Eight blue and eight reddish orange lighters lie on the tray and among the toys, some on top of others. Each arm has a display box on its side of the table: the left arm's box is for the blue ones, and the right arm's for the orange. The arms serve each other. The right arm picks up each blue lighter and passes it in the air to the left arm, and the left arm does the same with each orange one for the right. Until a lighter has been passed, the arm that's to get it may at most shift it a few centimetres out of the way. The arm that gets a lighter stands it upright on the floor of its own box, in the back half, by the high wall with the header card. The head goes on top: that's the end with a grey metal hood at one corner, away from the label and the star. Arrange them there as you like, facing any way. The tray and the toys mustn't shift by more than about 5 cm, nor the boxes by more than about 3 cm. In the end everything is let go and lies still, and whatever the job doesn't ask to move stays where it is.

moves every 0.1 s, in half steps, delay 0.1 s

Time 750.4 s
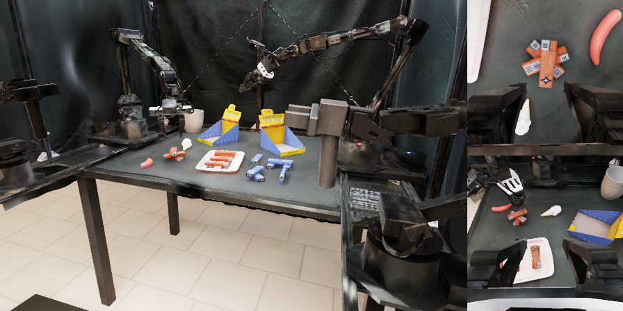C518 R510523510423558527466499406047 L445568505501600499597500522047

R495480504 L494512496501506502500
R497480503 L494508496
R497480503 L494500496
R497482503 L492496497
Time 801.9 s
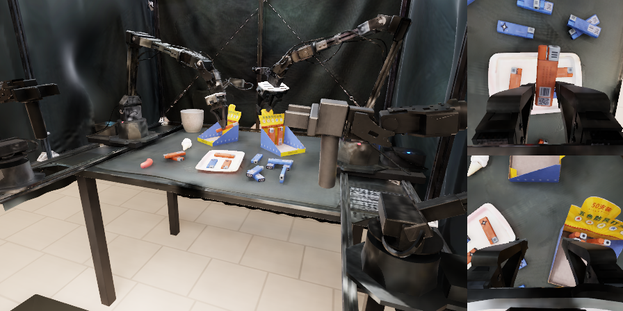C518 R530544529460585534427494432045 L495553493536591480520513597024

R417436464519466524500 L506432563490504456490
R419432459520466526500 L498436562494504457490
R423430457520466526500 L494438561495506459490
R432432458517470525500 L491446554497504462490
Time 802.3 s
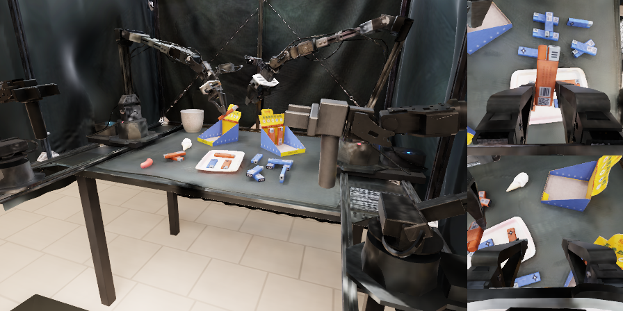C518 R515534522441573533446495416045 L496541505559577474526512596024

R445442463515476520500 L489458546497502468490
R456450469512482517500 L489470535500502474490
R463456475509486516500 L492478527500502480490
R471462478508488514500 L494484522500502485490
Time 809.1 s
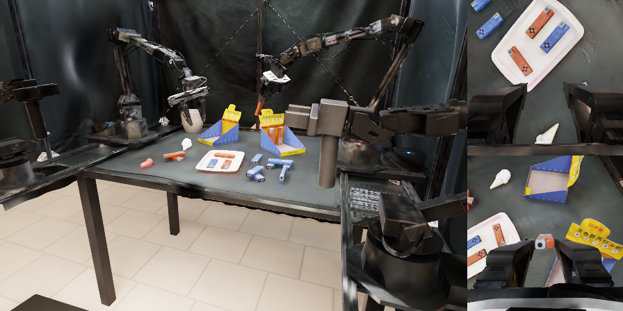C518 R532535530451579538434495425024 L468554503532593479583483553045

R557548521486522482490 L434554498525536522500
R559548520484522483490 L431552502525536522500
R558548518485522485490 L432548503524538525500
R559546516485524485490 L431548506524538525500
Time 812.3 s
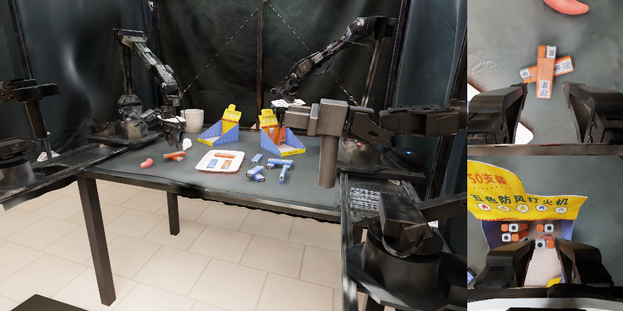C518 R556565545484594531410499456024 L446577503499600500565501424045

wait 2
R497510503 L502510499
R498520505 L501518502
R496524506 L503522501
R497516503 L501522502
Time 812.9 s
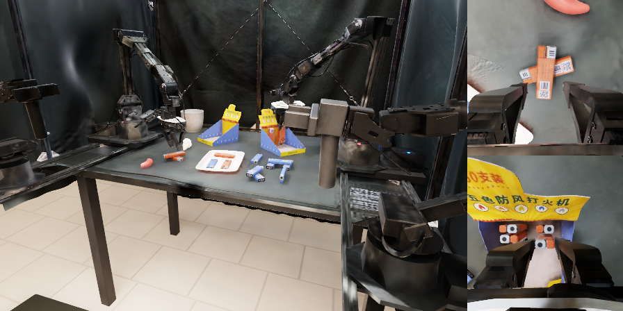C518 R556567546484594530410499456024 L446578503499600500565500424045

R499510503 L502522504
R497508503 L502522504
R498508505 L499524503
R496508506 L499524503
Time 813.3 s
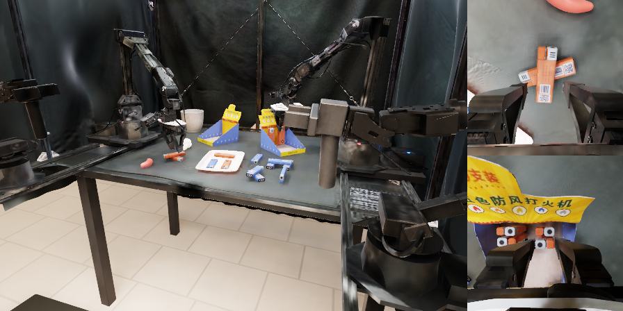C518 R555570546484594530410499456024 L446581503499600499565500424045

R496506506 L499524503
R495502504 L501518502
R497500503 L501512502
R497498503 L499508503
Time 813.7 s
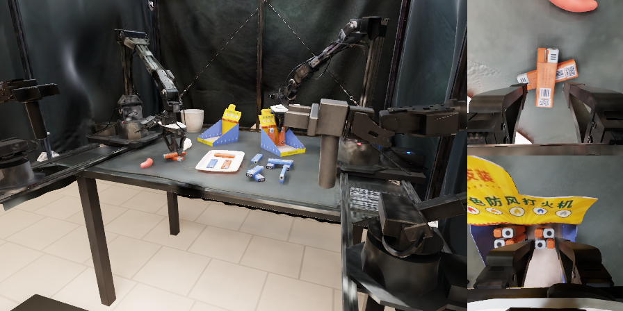C518 R555571546485594530410499456024 L446582503499600499565500424045

R497498503 L499508503
R497498503 L500508504
L500508504
L501506502
hold
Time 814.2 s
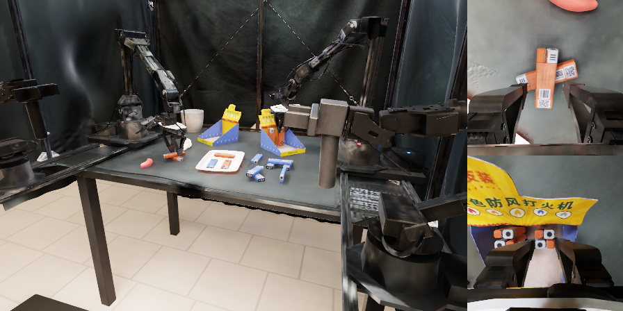C518 R555571547484594530410499456024 L446583503499600500565501424045

hold
hold
hold
hold
R498498501500500500514 L500500500502500499460
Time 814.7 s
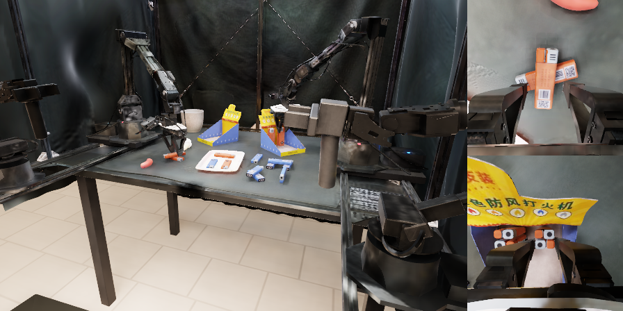C518 R555571547484594530410499456024 L446584503498600500565501424045

R500498500500500500511 L500498500501500497460
R500498500500500500509 L499498498499500498469
L497498497500500500477
L497500499500502500477
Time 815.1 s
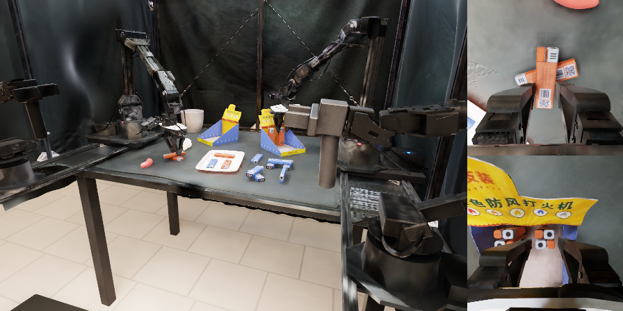C518 R555571547485594530410499456034 L447584503499600500565501424024

L497500499500502500477
R500488500 L499476498
R500478500 L499454498
R502466495 L513430494495492493490
R503460492 L528418488489484490490
R505454487502498499512 L544432490484474483490
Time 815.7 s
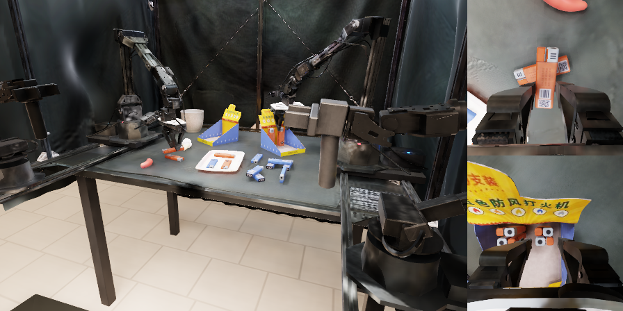C518 R556567546485594530410499457034 L446577504499600501567501425024

R507452482502498499512 L553448492482468479490
R510446472503498501507 L561458495480464478490
R509446466 L561460495480464478490
R492448462504490505500 L562460497480464478490
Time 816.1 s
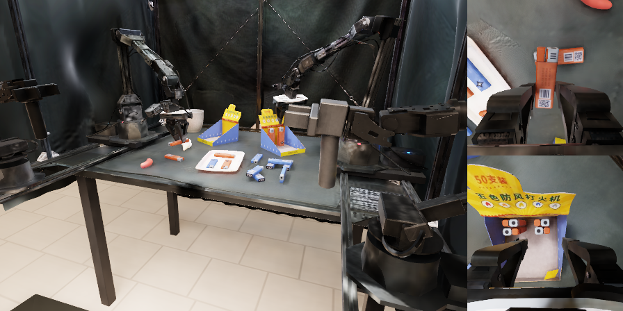C518 R558559543485594531409500458045 L453571504509599493579489440024

R478450464507484506500 L561458500479464476490
R458462473508480509500 L562456502477464477490
R444470481510476509500 L558456503476464480490
R435472487511476510500 L556456508476464480490
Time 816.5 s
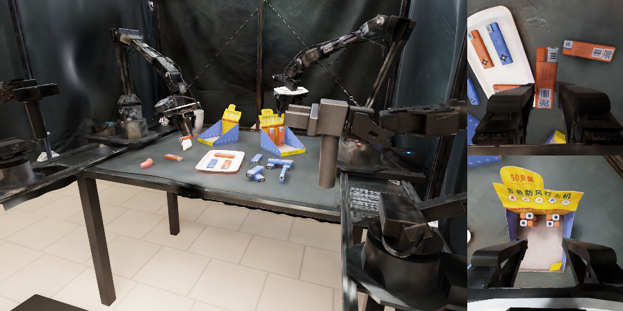C518 R554551539479592533413498451045 L462565504523596485588473461024

R432470488512476512500 L554456509476464480490
R431470486513476514500 L552454510476466480490
R432468484513476514500 L551452513476466480490
R432466479514474513500 L550450515474466481490
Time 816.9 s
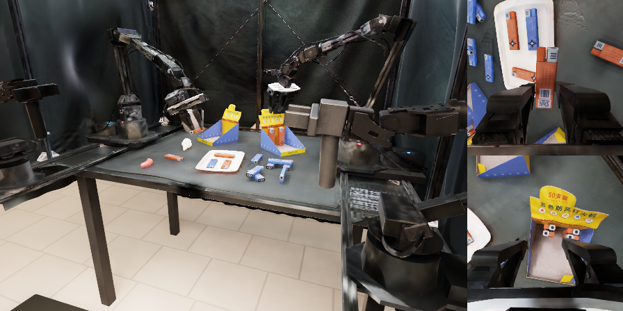C518 R542546536467587536422496438045 L471559506538590479590459488024

R432466479513476514500 L550448515474466481490
R431464476513476514500 L549448518474466481490
R432462473513476514500 L547446519474468481490
R433462470513474514500 L546442520472470480490
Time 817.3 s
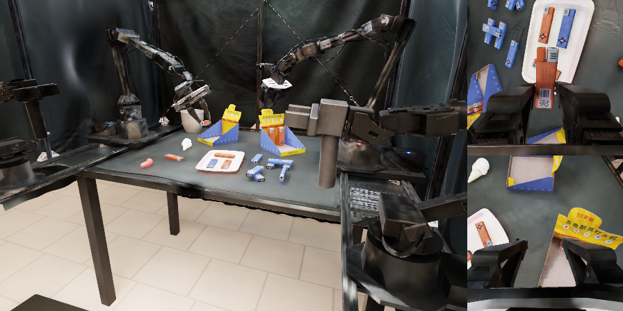C518 R533541534457582537430495429045 L478553508550583476587451510024

R434464470513476514500 L544442522470470480490
R436462467513476516500 L545438524470470480490
R436460462512476517500 L543438525470470480490
R437458460512476517500 L540436526468470481490
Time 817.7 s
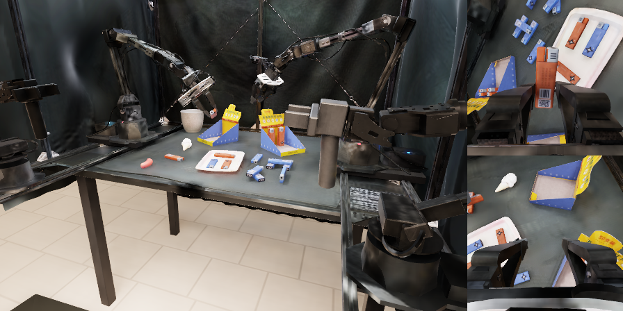C518 R521535528444575536442496419045 L485543512564572473576447537024

R439456459512478517500 L537434525469472479490
R440454456512478517500 L533438525472476480490
R441454454512476517500 L529442522475480483490
R449458457511480515500 L520460515460468498490
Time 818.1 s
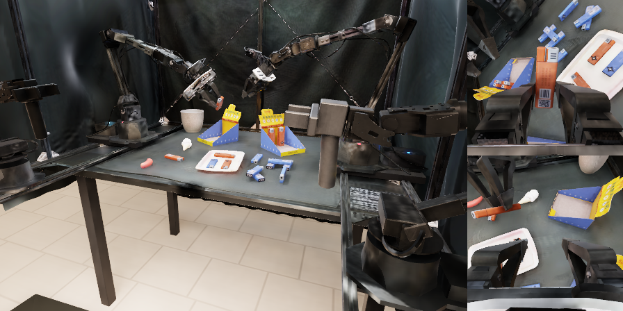C518 R513529522435568534452496413045 L490536515573562472565448555024

R460466463508484514500 L513474510448460510490
R467472469507488510500 L511482504448460512490
R474476476506490508500 L510482502456466508490
R477480477505490507500 L510480502464472507490
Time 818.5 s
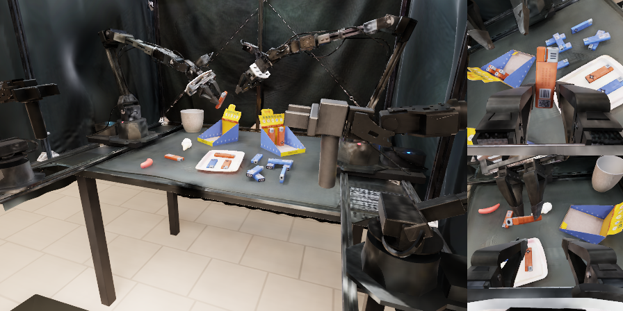C518 R507524517428562531459498409045 L491534517575560473552472581024

R481482482505492507500 L510480502469478505490
R484484483502494506500 L510480502471478504490
R483484481502494506500 L512478503471478504490
R483484481504492505500 L512480502471480504490
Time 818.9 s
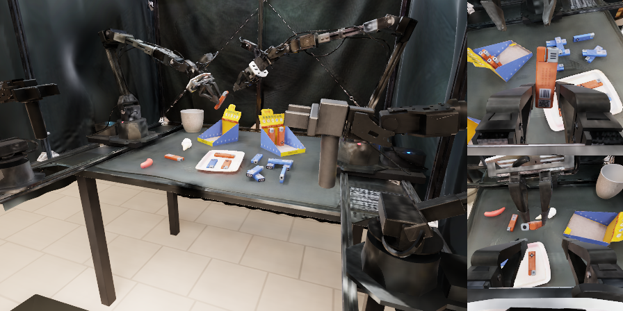C518 R505522515425560530462498407045 L490534516576560473540491591024

R484486483502492506500 L512478502475482502490
R488488488502494506500 L512478502484488498490
R492492491 L512478503492494497490
R492494492 L512478502498498494490
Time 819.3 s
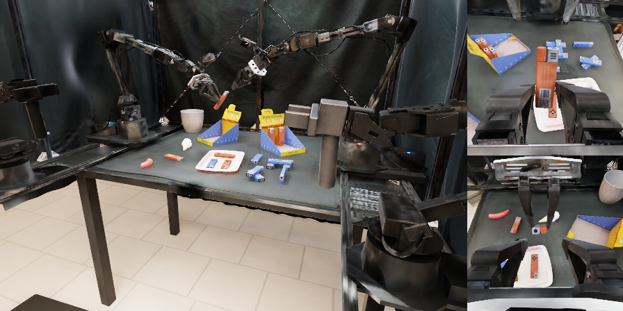C518 R503520514423557528464499407045 L490534516575560473531505595024

R494496492 L512476502498500494490
R494494492 L512476502499500494490
R494496492 L512476502499498494490
R496496495 L512480502499498494490
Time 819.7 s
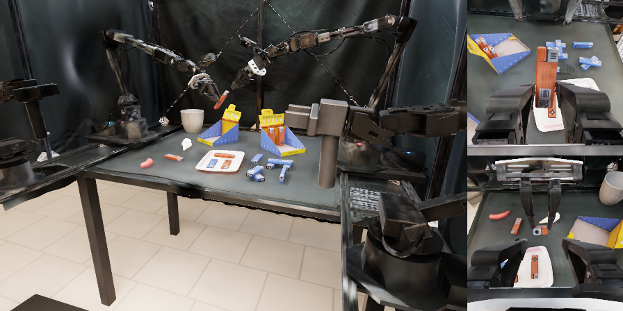C518 R503520513423557528465499406045 L491533517576559473530505595024

R498498496 L506486499
L504492498
L502494499
hold
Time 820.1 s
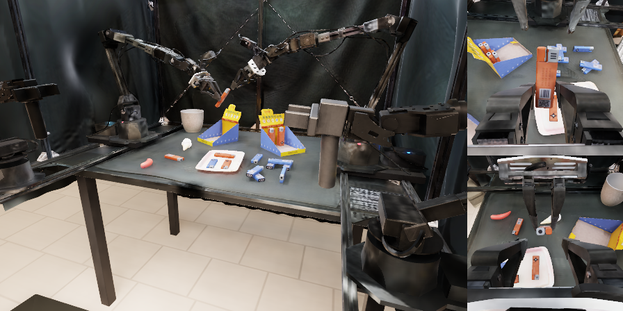C518 R502520513422557528466499406045 L492532517577558473530504595024

hold
hold
hold
hold
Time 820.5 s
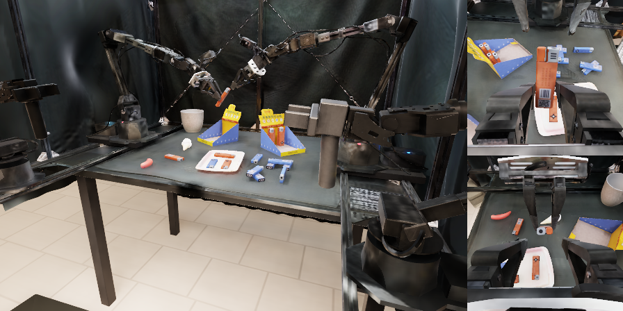C518 R502520513422557528466499406045 L492532517577557473530504595024

L530482489
L560460476
L549474481
L522496490
L506508498
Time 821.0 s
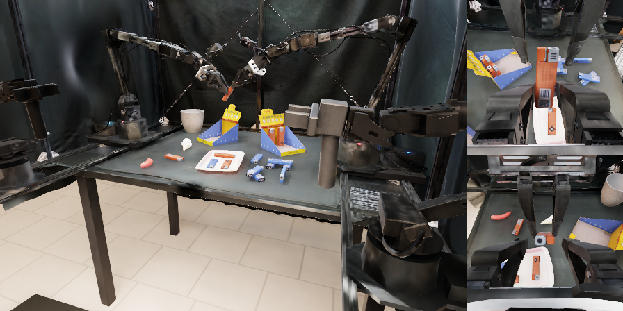C518 R502520513422557528466499406045 L499525514578556473530505595024

L502510499
L500510500
L500510500
L502508499
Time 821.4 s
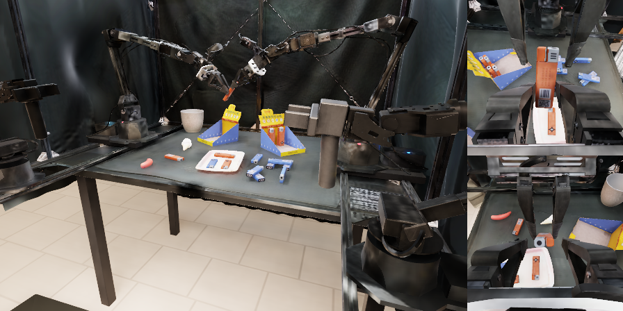C518 R502520513422557528466499406045 L499526514578557473530505595024

L500506500
hold
hold
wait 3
R500500500499500498460
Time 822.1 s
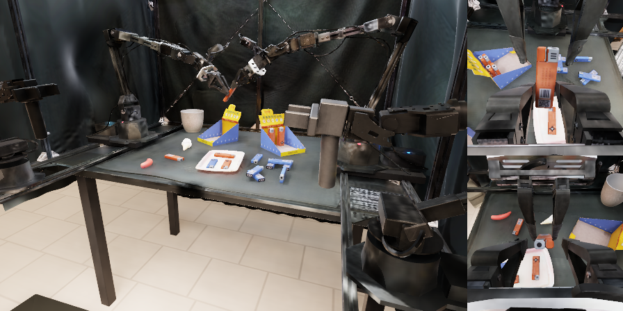C518 R503520513422557528466499406045 L499526514577557473530505595024

R500500500500500500460
R498498501500500500468
R499498503500502500476
R499498503500502500476
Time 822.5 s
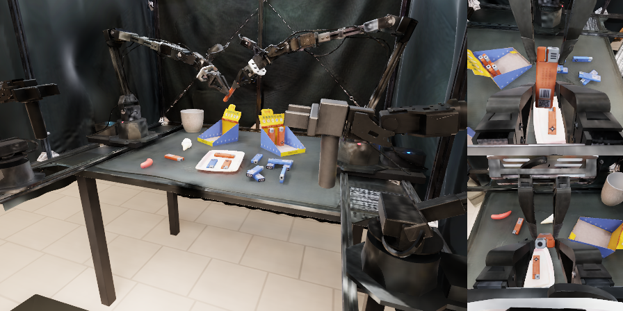C518 R503520512423557527466499406025 L499526514577557473530504595024

R499500503500500500476
L500500500497500499524
L500500500498500501524
L498502501500500500519
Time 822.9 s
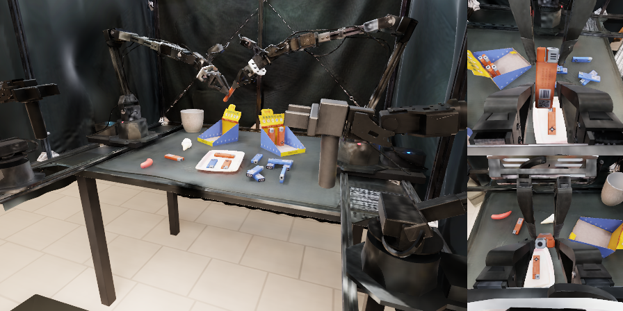C518 R503520512422557527466498406025 L499526514578557472530505595035

L499504503
L498504501
hold
hold
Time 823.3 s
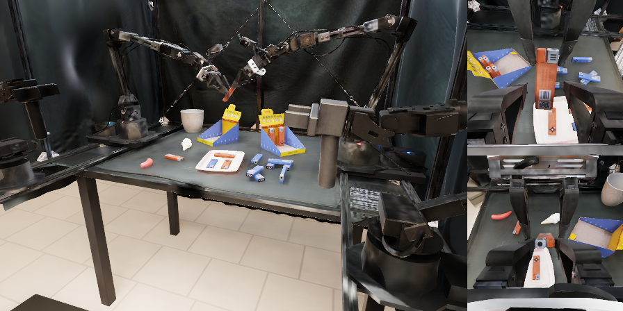C518 R502520512422557527466499406025 L500526514578557473530504595045

R524488494499502498490 L476492504499500503500
R547478488 L454478509500502504500
R556498500492510492490 L444498496501504513500
R558530514487518484490 L444528481504508520500
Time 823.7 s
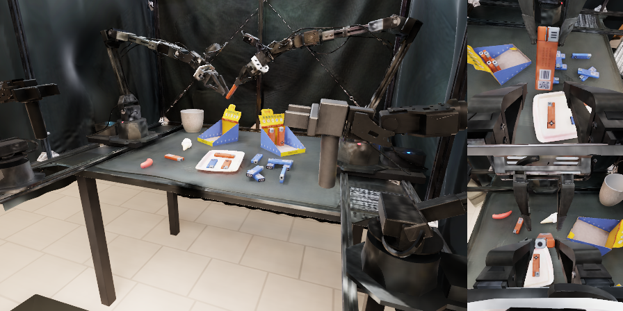C518 R506517512423557528465499406025 L495526515576559473530505595045

R552550523485520480490 L451546471506510524500
R550554524486520482490 L451552467509510525500
R548558525486520482490 L453560466509510526500
R546558526486522482490 L454566465509510526500
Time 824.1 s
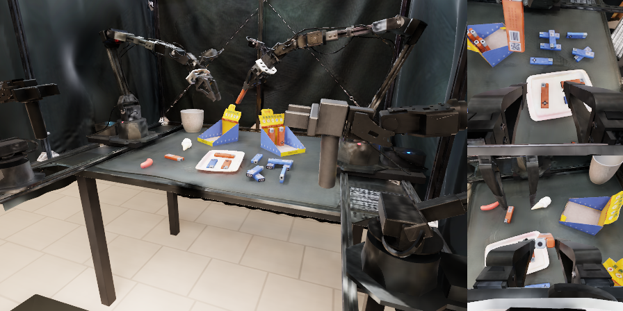C518 R514523515432566531454495411025 L487533512566570472533506594045

R548560525485522480490 L452568469510510528500
R550564524482524479490 L448568470511510530500
R549560522483522481490 L449562472512508528500
R553558523485524480490 L445562474512508528500
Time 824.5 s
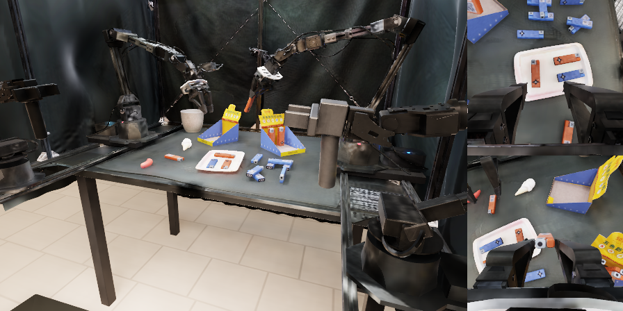C518 R522532521444576534441492420025 L478546507550583474537507593045

R555560522485524480490 L440564478515510529500
R553556516485522480490 L442558482514510527500
R555554517485524480490 L438554483514508527500
R561554515485526480490 L433556486516508528500
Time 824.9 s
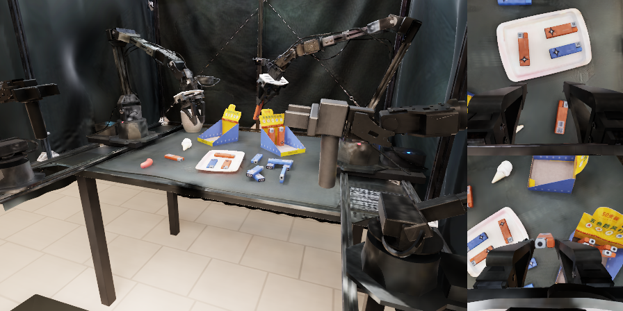C518 R529538524455582534431491429025 L470554504537591478540506591045

R556550513488524481490 L438550488516508526500
R558550512488524481490 L435548491516510526500
R563550510487526480490 L430548495518510527500
R558546508488524481490 L437544497516508526500
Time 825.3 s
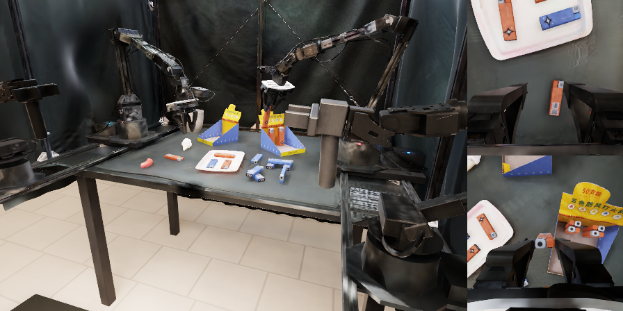C518 R539546528469589534419494442025 L458564503519597487544503590045

R549556518488522483490 L436542497517508523500
R538564523491520484490 L440538502517508523500
R533564525492518486490 L442534503516508521500
R527552517493512490490 L455526502513506516500
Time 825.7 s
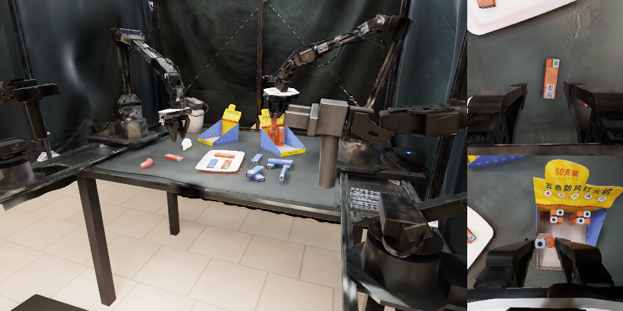C518 R544553531479592532412497452025 L449569503507600494547502588045

R519544514495508493490 L468528503508504509500
R509538511498504494490 L478530501505502507500
R506536508 L485528500
R507532506 L487524501503502503500
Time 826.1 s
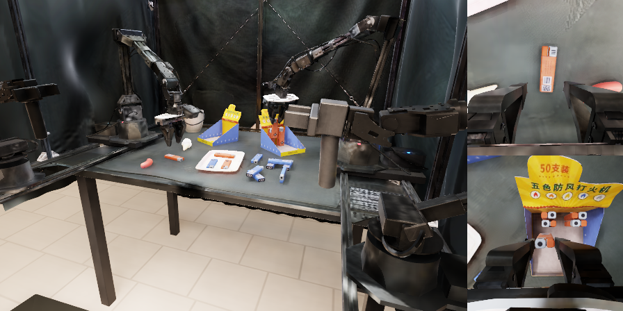C518 R545559535483593532410498456025 L445574503502600498548501588045

R509528505 L488522498
R511526504 L487520499
R508524503 L489518500503502503500
R508524503 L489516500
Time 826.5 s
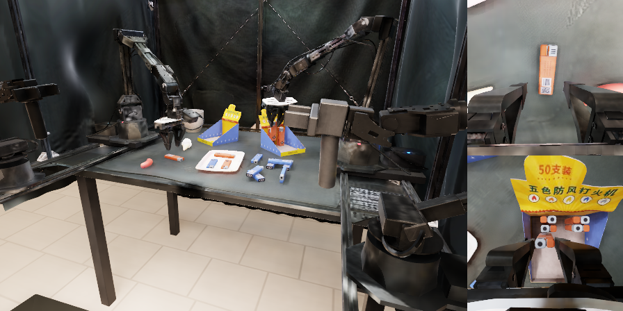C518 R545562536483593532410498456025 L444577503501600499548500587045

R509522500 L492514501
R510516498 L491510500
R511512495 L491506500
R513510494 L491504500
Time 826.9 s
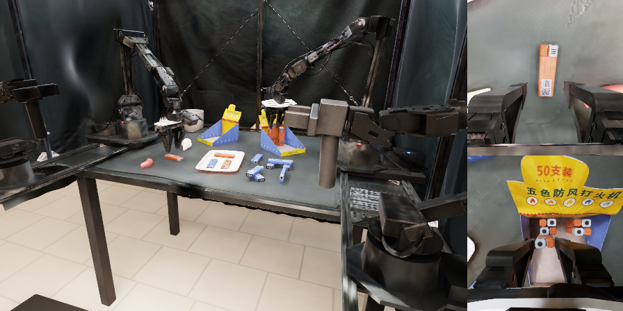C518 R544564537483593532410498456025 L444579503500600500549500587045

R513510494 L494502501
R510510493 L494502501
R508506494 L492502501
R506504498 L494502501
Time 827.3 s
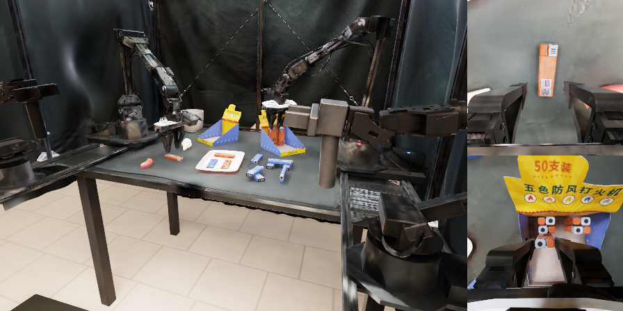C518 R545565537484594531410499456025 L444579503500600500549500587045

R504502498 L494502501
hold
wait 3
R498510501 L502510499
R498518505 L501518497
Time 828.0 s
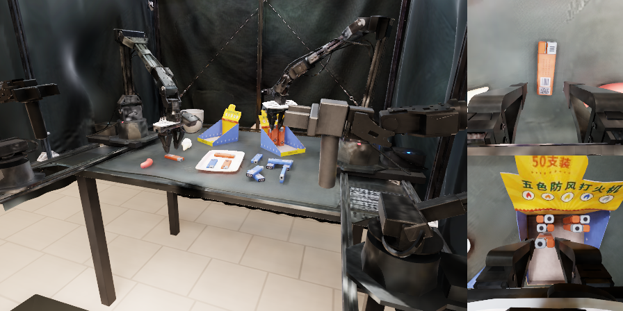C518 R546566537484594531410500456025 L443580503500600501549499587045

R496524506 L502520499500502500500
R497518503 L502514499
R497514503 L502514499
R495510504 L502514499
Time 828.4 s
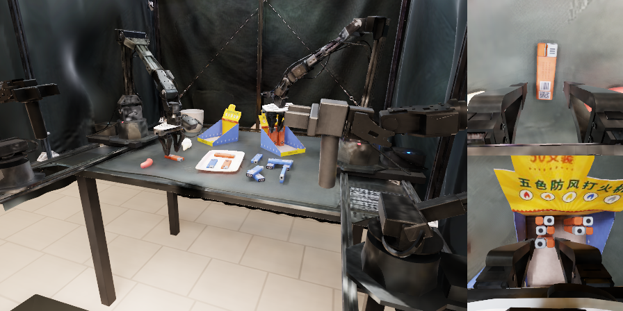C518 R546569537484594531410500456025 L443583503499600501549499587045

R498508505 L502516499
R496508506 L500518500
R496508506 L501514502
R496504506 L500508500
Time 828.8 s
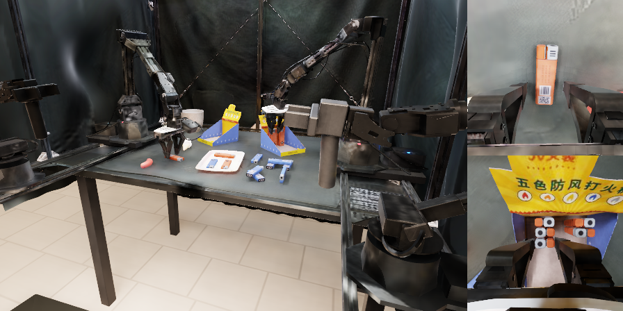C518 R546570538485594531410500456025 L443586503499600501549499587045

R497500503
R497498503
R497498503
R497498503
R497498503
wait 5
R498498501500502500514 L502500499498500501460
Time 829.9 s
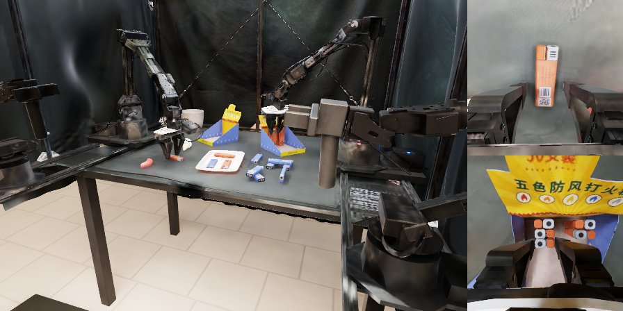C518 R545571539485594531410500456025 L443586503500600501550499587045

R497498499500502500511 L502500499498500501460
R497500499500500500509 L501500502500498500468
L502500499500498500477
L503500501500498500477
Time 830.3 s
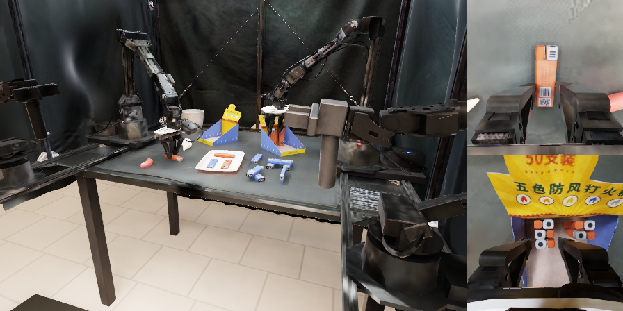C518 R545571539485594531410500457034 L443586503499600501551500586024

L501500502500498500477
R502482495 L502480499
R503464492 L502460499
R509442481500500500512 L515432494494498496490
R511428471501500502512 L530416489489496490490
R504424459503494503507 L552424488482494479490
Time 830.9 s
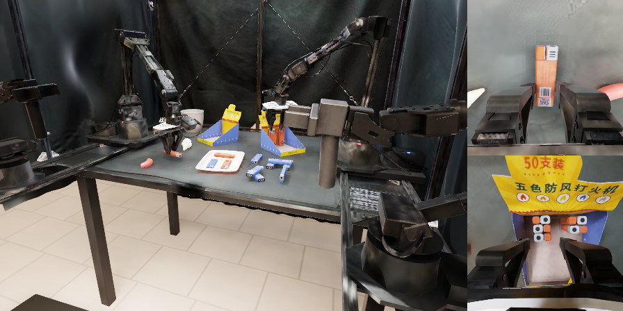C518 R547563536486594531409500458045 L443579504499600500550500587024

R497424453505488507500 L568438490478492475490
R493442459504488505500 L563456490482494477490
R468454472507480510500 L569454492480492474490
R442458482511472515500 L576448493478492470490
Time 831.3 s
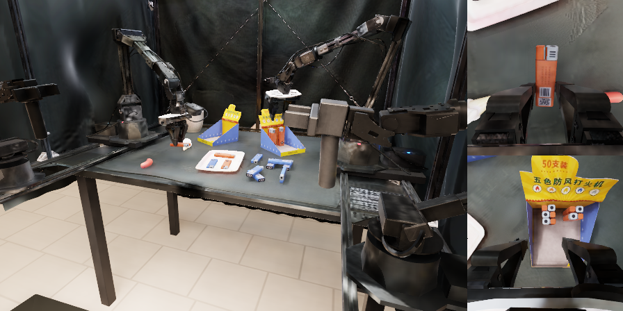C518 R546552530481593532412499452045 L452573503511599491546503589024

R449470487508478514500 L562454497483494475490
R442468486509476516500 L564452501484494474490
R435464485512472519500 L569444503482492469490
R444468487511476515500 L560452502486494473490
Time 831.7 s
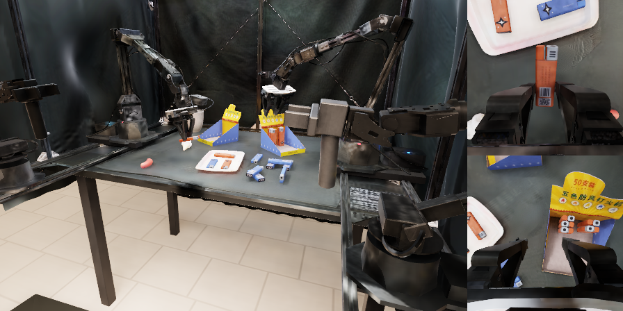C518 R536547528468588534421495439045 L462566503526595482542505590024

R440462482512476517500 L561446511485494471490
R432454479515472520500 L567438514484492468490
R420444471518466523500 L577424521481490462490
R418440468519464524500 L577420526483490461490
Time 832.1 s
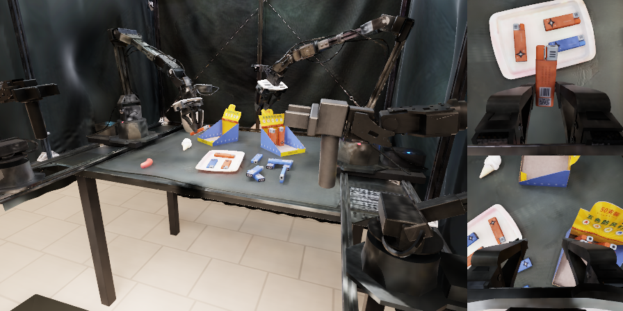C518 R527542526456583534431493428045 L471559505540589477539507592024

R419434465519466524500 L573418532485490461490
R422434462519468524500 L568416536487490460490
R424428456520468526500 L564410538486490458490
R425426454521468528500 L559408540489490459490
